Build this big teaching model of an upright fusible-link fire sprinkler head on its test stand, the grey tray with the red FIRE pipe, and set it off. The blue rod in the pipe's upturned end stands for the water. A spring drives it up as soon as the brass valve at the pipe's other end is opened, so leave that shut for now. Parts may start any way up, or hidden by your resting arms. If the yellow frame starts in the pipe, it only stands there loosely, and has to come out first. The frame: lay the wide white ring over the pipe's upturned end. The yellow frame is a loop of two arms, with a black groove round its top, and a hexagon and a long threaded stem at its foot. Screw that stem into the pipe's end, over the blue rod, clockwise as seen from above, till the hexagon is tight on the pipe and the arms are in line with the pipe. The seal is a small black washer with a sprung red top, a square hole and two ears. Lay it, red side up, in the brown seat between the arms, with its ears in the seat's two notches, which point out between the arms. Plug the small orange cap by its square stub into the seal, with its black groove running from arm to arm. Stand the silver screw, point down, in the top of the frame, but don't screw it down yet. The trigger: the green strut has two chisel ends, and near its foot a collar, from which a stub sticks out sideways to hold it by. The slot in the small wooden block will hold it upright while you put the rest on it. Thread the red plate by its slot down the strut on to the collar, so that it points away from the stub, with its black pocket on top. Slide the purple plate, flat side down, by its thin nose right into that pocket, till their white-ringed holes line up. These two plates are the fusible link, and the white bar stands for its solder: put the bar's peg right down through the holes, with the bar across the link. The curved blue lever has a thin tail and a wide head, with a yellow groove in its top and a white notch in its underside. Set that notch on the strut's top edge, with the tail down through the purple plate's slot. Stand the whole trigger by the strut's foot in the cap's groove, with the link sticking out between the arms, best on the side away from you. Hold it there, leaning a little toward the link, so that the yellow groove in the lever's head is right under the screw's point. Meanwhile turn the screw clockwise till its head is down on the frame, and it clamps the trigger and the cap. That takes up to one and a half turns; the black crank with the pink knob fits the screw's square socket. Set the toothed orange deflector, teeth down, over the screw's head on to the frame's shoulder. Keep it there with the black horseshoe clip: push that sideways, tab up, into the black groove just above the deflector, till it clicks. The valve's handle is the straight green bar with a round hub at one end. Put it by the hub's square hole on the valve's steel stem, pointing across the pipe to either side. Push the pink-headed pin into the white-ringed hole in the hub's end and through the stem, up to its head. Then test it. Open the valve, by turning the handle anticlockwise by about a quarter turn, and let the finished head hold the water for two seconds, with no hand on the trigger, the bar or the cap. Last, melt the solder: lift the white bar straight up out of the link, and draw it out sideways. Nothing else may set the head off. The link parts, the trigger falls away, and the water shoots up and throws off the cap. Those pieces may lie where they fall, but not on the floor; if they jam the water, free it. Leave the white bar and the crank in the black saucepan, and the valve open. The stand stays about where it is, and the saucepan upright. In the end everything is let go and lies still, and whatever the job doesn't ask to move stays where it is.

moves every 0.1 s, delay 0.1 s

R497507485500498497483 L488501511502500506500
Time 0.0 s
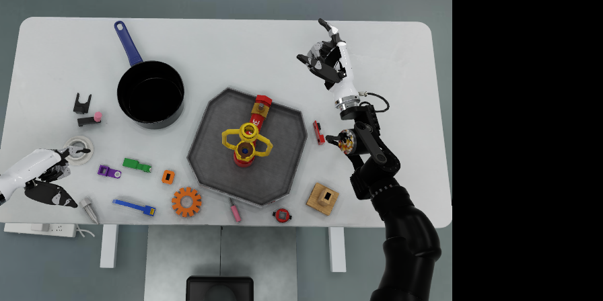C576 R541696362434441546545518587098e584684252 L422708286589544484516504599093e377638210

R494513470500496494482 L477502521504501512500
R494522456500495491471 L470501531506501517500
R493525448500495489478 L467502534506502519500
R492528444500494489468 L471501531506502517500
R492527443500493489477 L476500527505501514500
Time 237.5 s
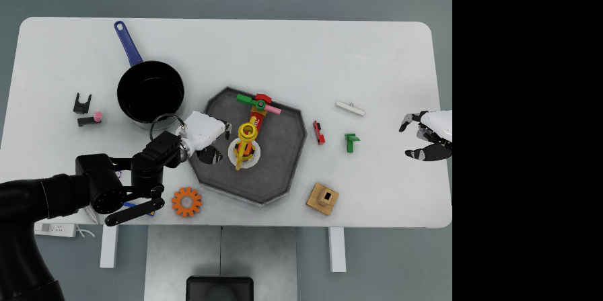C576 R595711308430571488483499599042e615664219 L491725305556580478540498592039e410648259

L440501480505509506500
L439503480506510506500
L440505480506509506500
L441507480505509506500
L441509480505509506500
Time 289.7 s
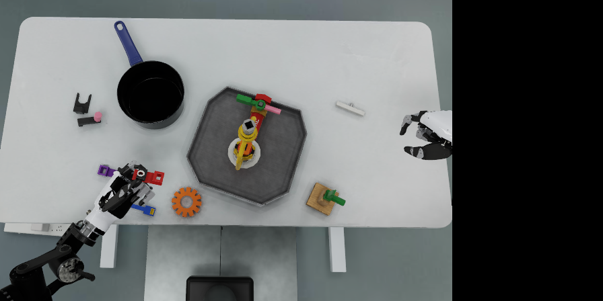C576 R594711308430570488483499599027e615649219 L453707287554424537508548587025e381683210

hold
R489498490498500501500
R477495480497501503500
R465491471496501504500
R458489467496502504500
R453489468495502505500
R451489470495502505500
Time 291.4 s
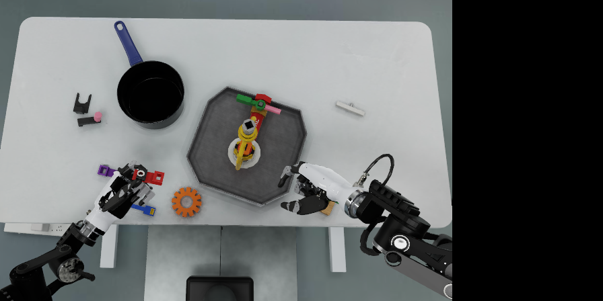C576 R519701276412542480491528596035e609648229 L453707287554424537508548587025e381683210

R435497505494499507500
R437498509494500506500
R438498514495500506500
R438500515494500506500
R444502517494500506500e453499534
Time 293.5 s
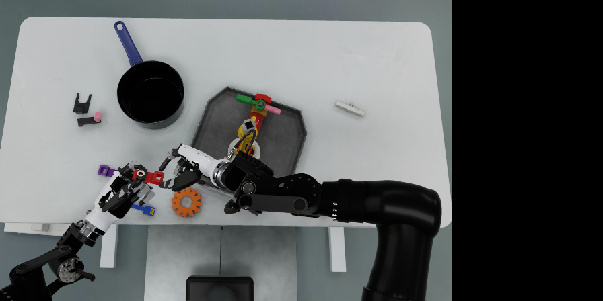C576 R462708286405521477489545589035e565650265 L453707287554424537508548587025e381683210

R496501499
hold
hold
hold
R500500500500500500463
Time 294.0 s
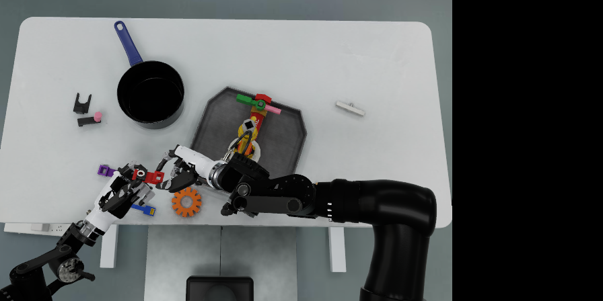C576 R461708286405521477488544589035e563649265 L453707287554424537508548587025e381683210

R500500500500500500463
R500500500500500500477
R500500500500500500477
R500500500500500500477
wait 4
L500500500500500500518
L500500500500500500518
L500500500500500500514
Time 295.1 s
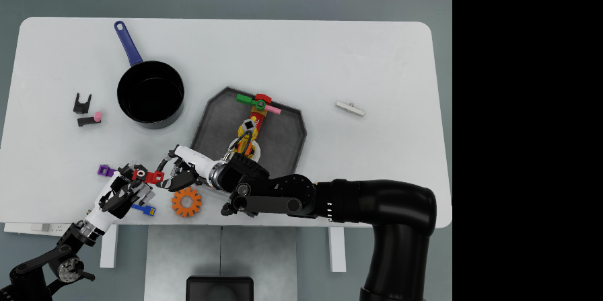C576 R461709286405521477488544589028e563649265 L453707287554424537508548587028e381683210

L500500500500500500505
hold
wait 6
L494507497
L489514493
L484524489
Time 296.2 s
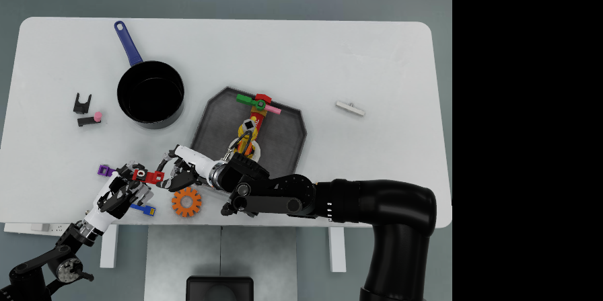C576 R461709286405521477488544589028e563649265 L450709287554424536507547588033e381684209

L482530486e506515482
L489520491e505512484
L497512494
L501502497
hold
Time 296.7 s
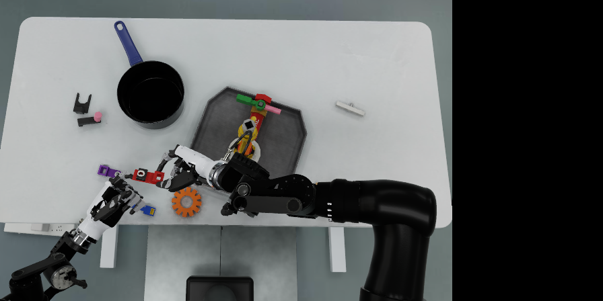C576 R461709286405521477488544589028e564648265 L446716283554424537507548588033e382686205

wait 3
R510488494501501499490 L494499502502502507500
R519475488502502498490 L488498506505504513500
R535467488505504497490 L481496512508505520500
R548466489507505496490e536455475 L478496513509507523500e491480501
R557471494508506495490e540455466 L475495514509507525500e492480499
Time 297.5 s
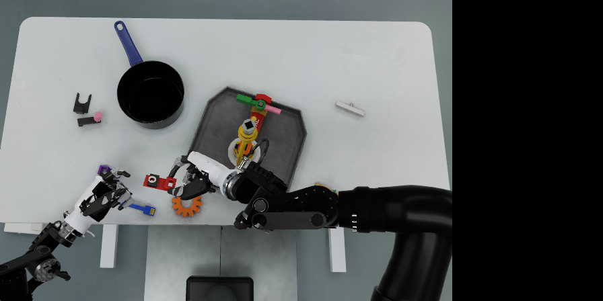C576 R474699279405526482494541591028e574639259 L440714286574438525504540591033e379680207

R560475501510506495490 L476501509507506524500
R563484505509507495490 L477499510508506524500
R564491508508507495490 L476495514509507524500
R564498510507506495490e537490455 L476494514510507524500
R564503512507507496490e533495455 L476494515510506524500
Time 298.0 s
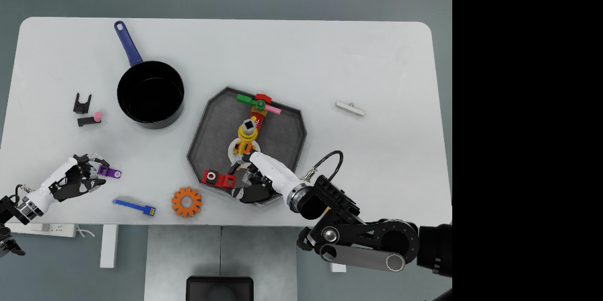C576 R502693282407536494505528596028e593629243 L430715290595469510500531595033e376670208

R562508512508507496490 L477494514510506524500
R560514510507506496490 L477493514510507524500
R559520506506506496490 L477492514509507524500
R559525503506507496490 L477491515510507524500
R557529497506508496490 L478491515510507523500e500490503
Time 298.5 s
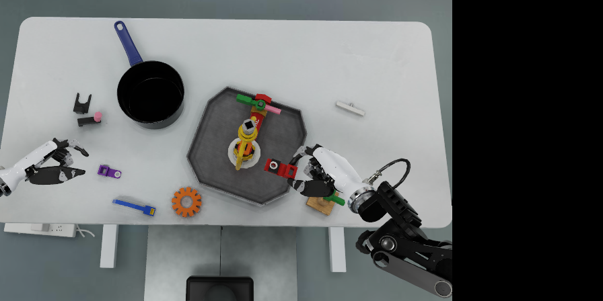C576 R533700288411544508516513598028e608632224 L418714295599513495503517598033e375662212

R555532492506507496490 L479491515510506523500
R546531487505507496490 L479495512509506523500
R539530484504507497490 L479493513510507523500
R526527483502504498490 L480491514509507522500
R519526485501504498490 L482491513509506520500
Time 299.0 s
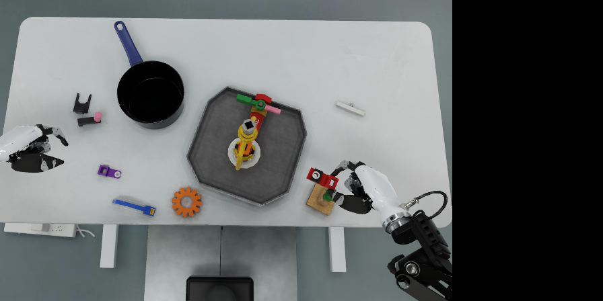C576 R555714284415549522525501597028e614640211 L407712301583555488511506599033e375657214

R509527492 L486494510507504516500
R502531495 L489496507505504513500
R499521496 L491498505504503510500
R499510496e501505502 L493497504504503508500
Re502504495 L496499502502501505500
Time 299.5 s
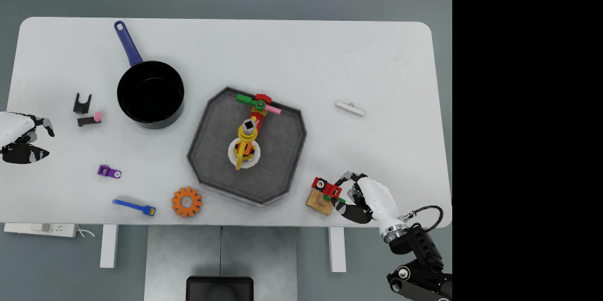C576 R558724282417549524527499596028e613641218 L400710305564576489518500598033e375654215

R503503497 L499499501
R502502498
hold
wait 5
R501502500500499501490
R501503501
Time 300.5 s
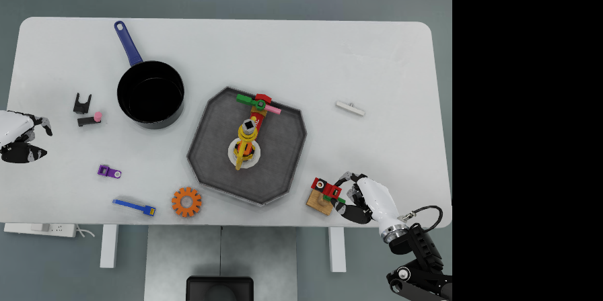C576 R559725281416549524527499596028e614642217 L400710305563577489518499598033e375654214

R501505501
R500506501
R500504500
R499504500
R499505501
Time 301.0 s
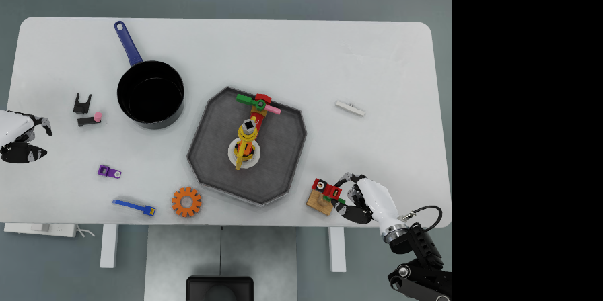C576 R559728281416549524527500596028e614643219 L400710305563577489518499598033e375654214

R499506501e502508501
R499506501e502508500
R501509497
R500507499
R499506501
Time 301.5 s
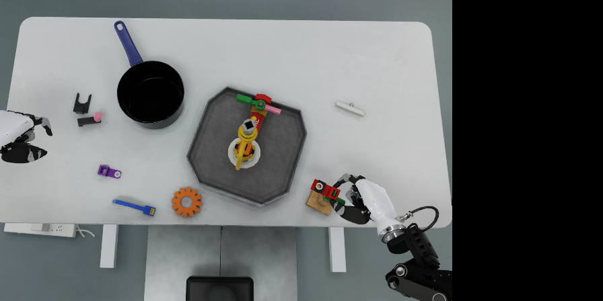C576 R559731281416549524527500596028e614645220 L400710305563577489518499598033e375654214

R499506501
R499505500
R499506499
R500508500
R500507499
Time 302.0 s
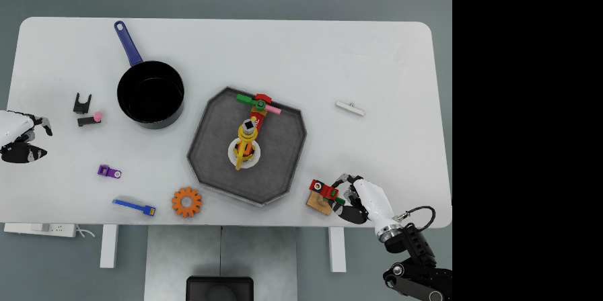C576 R559733282416549524527499596028e614648221 L400710305563577489518499598033e375654214

R500506499
R499506500
R499505500
R500507499
R499507500
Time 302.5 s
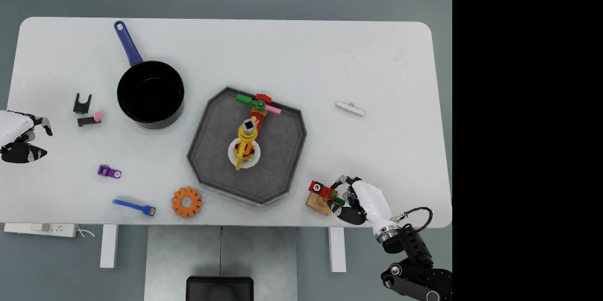C576 R559736282416549524527500596028e615651221 L400710305563577489518499598033e375654214

R499505500
R499506499
R499507500
R499506499
R499503499
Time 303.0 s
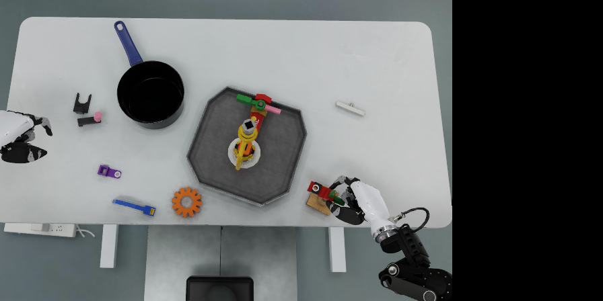C576 R559739282416549524527499596028e615654221 L400710305563577489518499598033e375654214

R500500500
hold
R500499500
hold
hold
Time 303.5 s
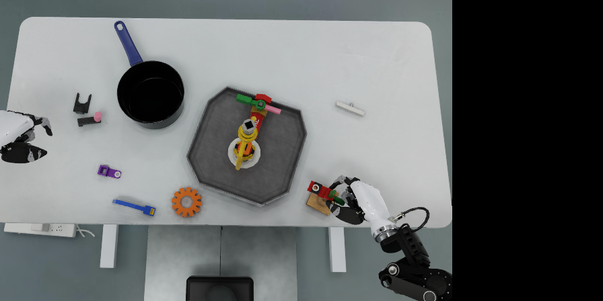C576 R559739282416549524527500596028e615654220 L400710305563577489518499598034e375654214

hold
R500499500501500500515
R500500500501500500515
R500500500501500500511
hold
hold
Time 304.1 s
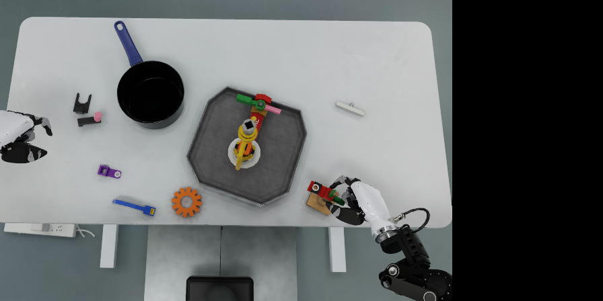C576 R559739282416549524527499596032e615654220 L400710305563577489518499598034e375654215

hold
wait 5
R500491500 L507515497500503502500
R500482500 L514530495501506503500
R505473499 L523547490501508504506
R510470497501499499500 L526555489501509505506
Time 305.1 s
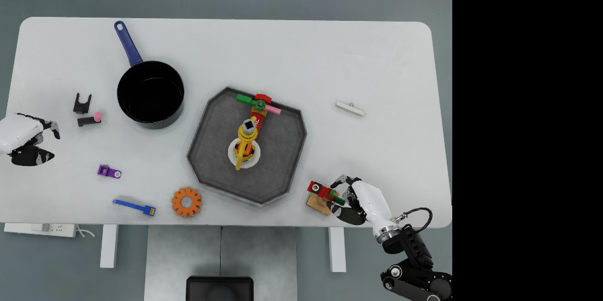C576 R559734281416549524526499596033e615651217 L403717304559580488523498597034e375656215

R526470493501498498500 L528556488500510505506
R539471489501496497500 L529552490501509505500
R552468491501496495500 L525543491501508503500
R556466493500495494500 L522536492500507502500
R558465499501493493500 L515527495500504502500
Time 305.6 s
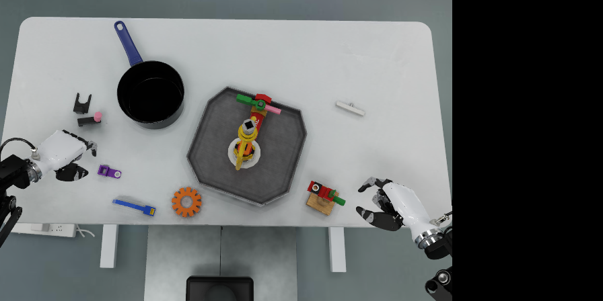C576 R577718276416553514516499599033e615639199 L415744300547586481539500592038e377667219

R558465504501492492500 L514522496501503501500e504508507
R551471521500490491500 L508513497e502503505
R543477536500487490500e509512530 L504500502
R520490549500487492500 L501498503
R504505552499489494500 L501498502
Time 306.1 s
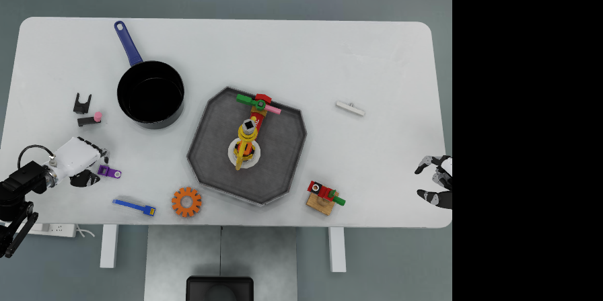C576 R600706290425566498495497600033e614640201 L418750298546587480541500591038e378670221

R491510545499491496500 L501498502
R487507538500493497500 L501498502
R488507528499495498500 L501498502
R489506523500496499500 L501498502
R493503512
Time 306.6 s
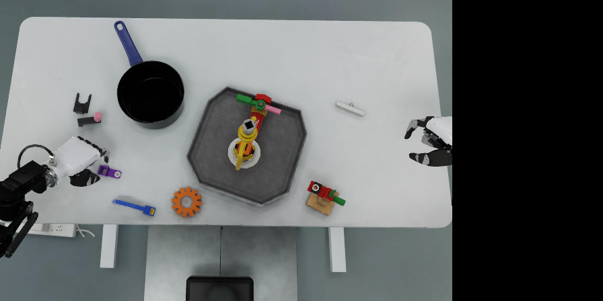C576 R596710306429570490484499599033e615647218 L418749298546587480541499591038e378670221

R496501504
hold
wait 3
L500508501
L500517501
L501520499
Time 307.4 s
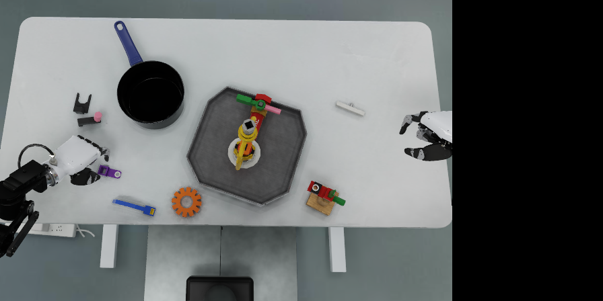C576 R594710308430570489483499599033e614649221 L418751300546587481541498591038e379672221

L501519496
L501514497
L500512497
L500507497
L500504497
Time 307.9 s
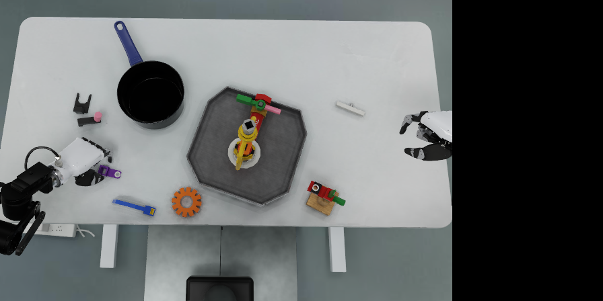C576 R594710308430570489483499599033e614649221 L418757300546587481541498591038e380675223

L500503497
L500503497
L500503497
L499503497
L499503497
L499503497
L499503497
L499503497
L500502498
hold
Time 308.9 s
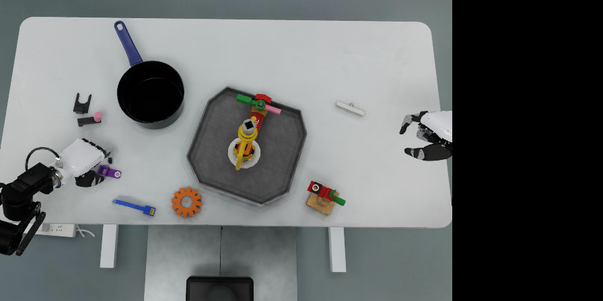C576 R594710308430570489483499599033e614649221 L418757299546587480541499591038e380675223

hold
L500500499500500501460
L500500499500500501460
L499500500500500500481
L498501500500500500481
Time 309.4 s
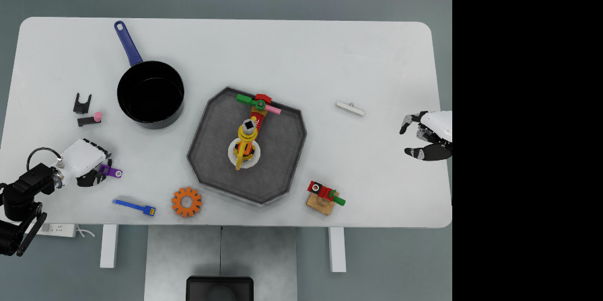C576 R594710308430570489483499599033e614649221 L419757299546587480541499591024e380675223

L499500500500500500481
hold
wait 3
L500490499
L500480500
L498474503
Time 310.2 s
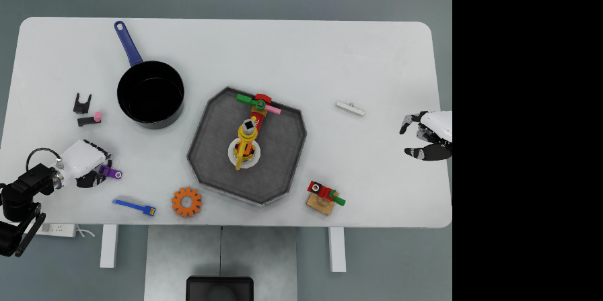C576 R594710308430570489483499599033e614649221 L419755298546586479542500591024e380674222

L497472504
L498482503
L497492504
L499497503
L499498503
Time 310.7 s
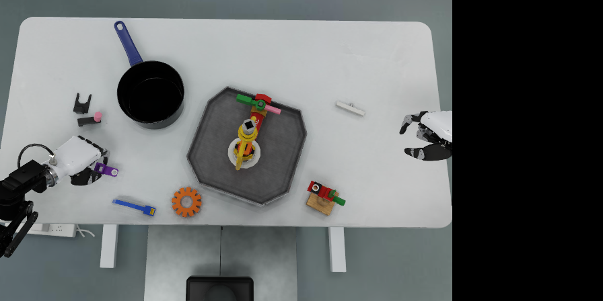C576 R594710308430570489483499599033e614649221 L419748299546587480541499591024e378669221

L499498503
L499498503
L500497502
L500497502
L500498502
L499498502
L499498502
L499498502
L499498502
L500498502
L500498502
L499499502
L499499502
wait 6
L515500494500502500490
L529501488500503500490
L544503481499505499490
L552505476499506499490
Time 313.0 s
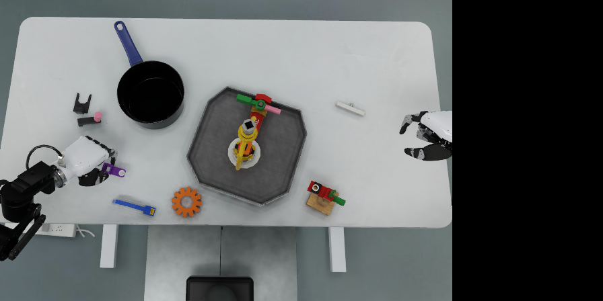C576 R594710308430570489483499599033e614649221 L426747297545587480543498590024e378670221

L557505474499507499490
L558504473499507499490
L558504474499507499490
L560503475499507499490e514517518
L560502476499507499490e518519521
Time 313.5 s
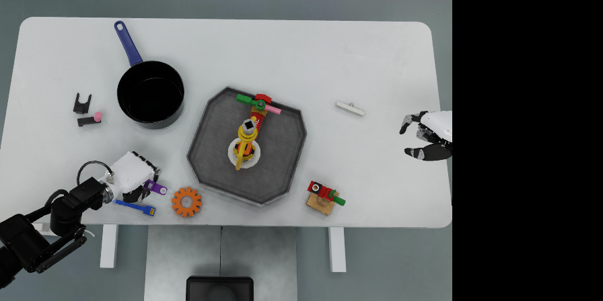C576 R594710308430570489483499599033e614649221 L456750285543586473553500585024e383679226

L561498479501507498490
L561500477500507498490
L560501475499508499490
L553500478500507499490
L547499481500506498490
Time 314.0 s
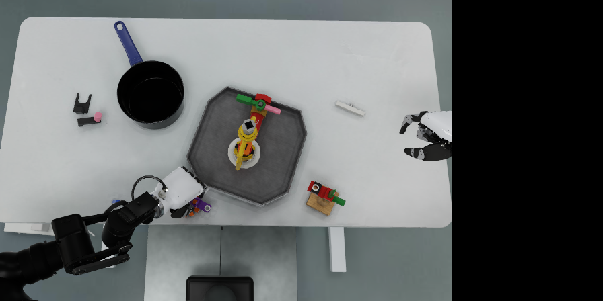C576 R594710308430570489483499599033e614649221 L482750277541586470561499579024e393689234

L534503485500504498490
L524506489500503499490
L512515493
L505522496
L501516497
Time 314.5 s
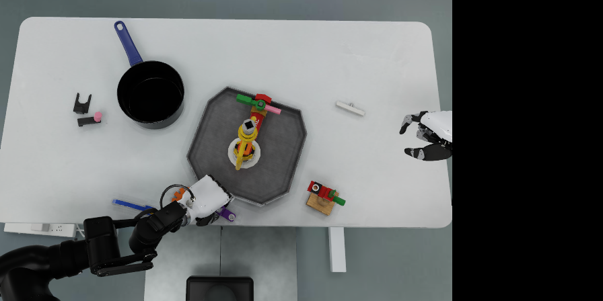C576 R594710308430570489483499599033e614649221 L495755273541586468565497576024e402696238

L500506497
L500501497
L500501497
L500502498
L500502498
L500502498
L500501498
L500501498
L500502498
L500502498
L500501498
L500501498
L499501498
L499501498
L500501498
L500502498
L499502498
L499502498
L500501498
L500502498
L499502498
L499502498
L499501498
L500501498
L499503498
L499505498
L499505497
L500505496
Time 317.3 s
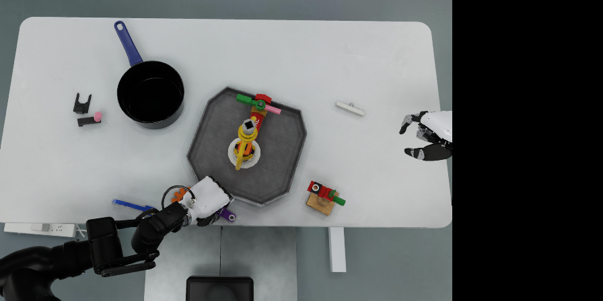C576 R594710308430570489483499599033e614649221 L495756273541585468565498576024e403697237

L500506497
L500505497
L500503497
L500502497e501504496
L500502497e501504496
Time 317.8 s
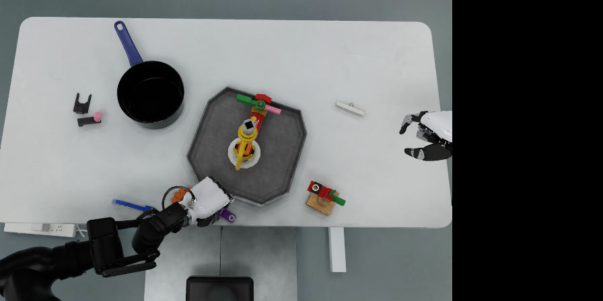C576 R594710308430570489483499599033e614649221 L495758273541586468565498576024e403697237

L500501497
L500501498
L499501498
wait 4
L499501500500500501525
L500501500500500501525
L500501500500500501518
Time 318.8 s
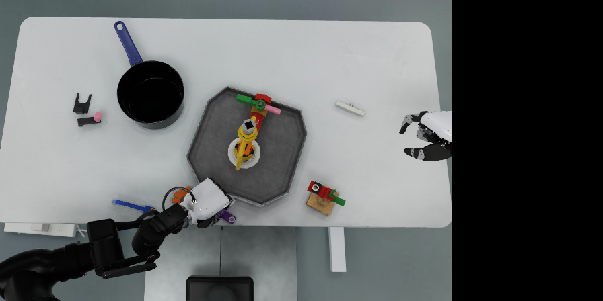C576 R594710308430570489483499599034e614649221 L494758272540586467565498576036e403698236

hold
hold
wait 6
L500495499
L500490498
L500480500
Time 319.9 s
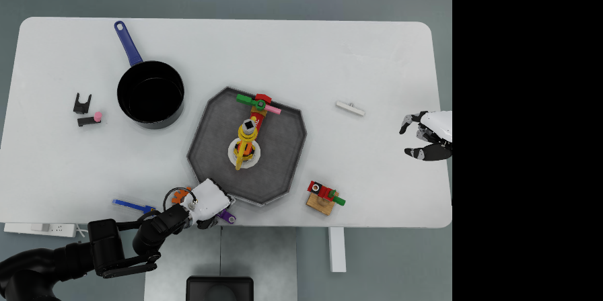C576 R594710308430570489483499599034e614649221 L495756271540586467565499576038e403697237

L499475502
L499470503
L499467502
L500479502e500500500
L500492502e501503497
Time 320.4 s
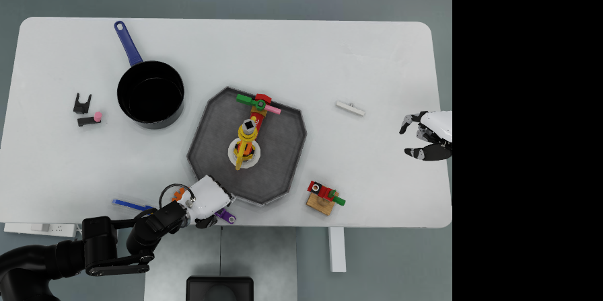C576 R594710308430570489483499599034e614649221 L495743272540586468565499576039e402695238

hold
hold
hold
hold
hold
hold
